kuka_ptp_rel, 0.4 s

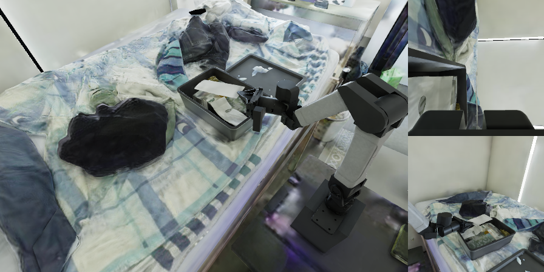R joints -16 99 41 50 -35 -92, 478 -70 164, 94 33 -11, 12 0 99, 1. Camera 70 500 722, 48 -43 -76, -70 -71 -4

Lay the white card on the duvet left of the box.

PTP_REL {A1 1.66, A2 -6.00, A3 -5.21, A4 -2.44, A5 -9.36, A6 -2.30}
GRIP(0.0)
